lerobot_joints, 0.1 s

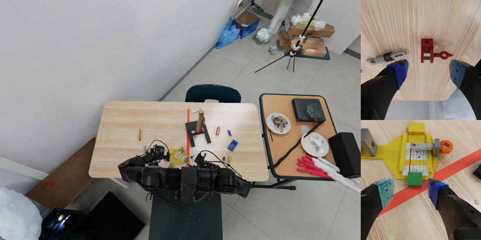R joints 3 37 -58 80 16 11 11, 200 -15 52, 42 76 -50, 87 -49 0, 38. L joints -23 -48 63 97 -25 -38 82, 189 231 56, 0 34 -94, -100 0 0, 49. Camera -160 24 1328, 46 2 -89, 4 -100 0
{"right_j1.pos": 2.6, "right_j2.pos": 36.7, "right_j3.pos": -57.8, "right_j4.pos": 79.6, "right_j5.pos": 16.2, "right_j6.pos": 11.3, "right_j7.pos": 10.7, "right_grip.pos": 41, "left_j1.pos": -23.3, "left_j2.pos": -48.2, "left_j3.pos": 63.4, "left_j4.pos": 97.4, "left_j5.pos": -24.6, "left_j6.pos": -38.5, "left_j7.pos": 81.9, "left_grip.pos": 53}

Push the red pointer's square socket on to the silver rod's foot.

{"right_j1.pos": 2.6, "right_j2.pos": 36.7, "right_j3.pos": -57.8, "right_j4.pos": 79.6, "right_j5.pos": 16.2, "right_j6.pos": 11.3, "right_j7.pos": 10.7, "right_grip.pos": 41, "left_j1.pos": -24.6, "left_j2.pos": -49.2, "left_j3.pos": 65.1, "left_j4.pos": 97.6, "left_j5.pos": -24.9, "left_j6.pos": -37.5, "left_j7.pos": 81.2, "left_grip.pos": 53}
